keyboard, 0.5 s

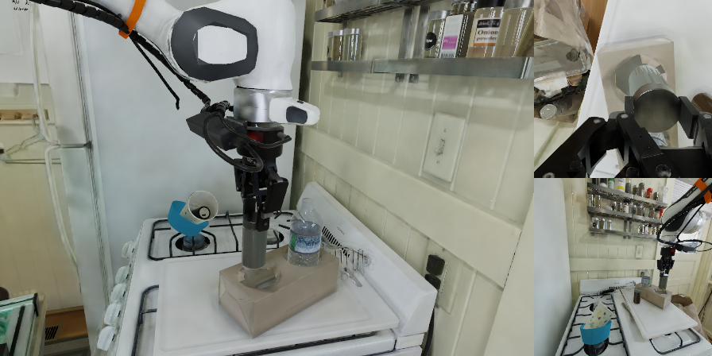R -7 251 517, -1 100 -1, -51 0 86, 43. Camera 510, 2 32 95, 100 -5 0

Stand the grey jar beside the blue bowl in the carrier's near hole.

> d1 f4 x40
